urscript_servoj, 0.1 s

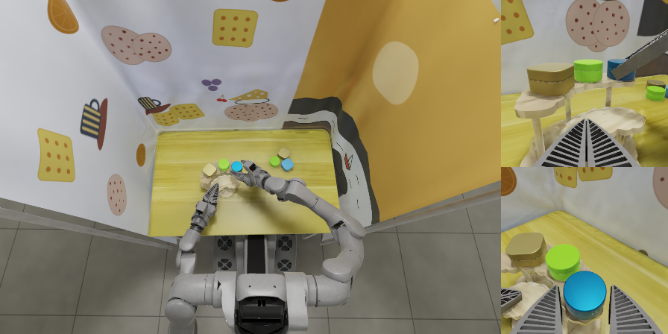R joints -38 -36 -49 -121 67 -58 -23, 530 102 138, 51 57 -64, 75 -67 0, 69. L joints 113 7 -10 -119 -6 0 -23, 449 208 78, 91 -31 -26, -32 -95 0, 0. Camera 71 33 1398, 34 0 -94, 1 -100 0
servoj([-0.6545, -0.6308, -0.8468, -2.1053, 1.1626, -1.0075, -0.4009]) # right
rq_move(108) # right
servoj([1.9777, 0.1243, -0.1706, -2.0753, -0.1120, 0.0045, -0.4094]) # left
rq_move(255) # left

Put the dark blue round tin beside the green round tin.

servoj([-0.6612, -0.6424, -0.8214, -2.1335, 1.1899, -1.0278, -0.4161]) # right
rq_move(105) # right
